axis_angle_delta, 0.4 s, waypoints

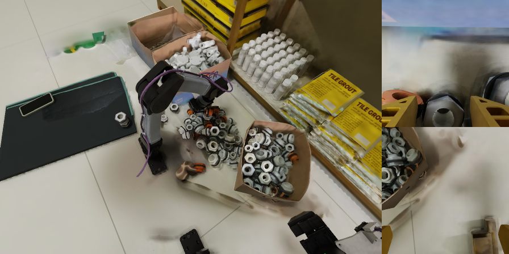R 271 -273 316, 47 0 -88, 1 -100 1, 93. L 308 359 41, 0 45 -90, 100 7 3, 41. Camera 33 -87 784, 22 41 -89, 89 -46 1

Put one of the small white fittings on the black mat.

right position: 0.0 0.0 0.0
left position: 0.1 -0.5 -0.3; rotation: -0.98 -0.10 -0.17 2.4; gripper: 4.1
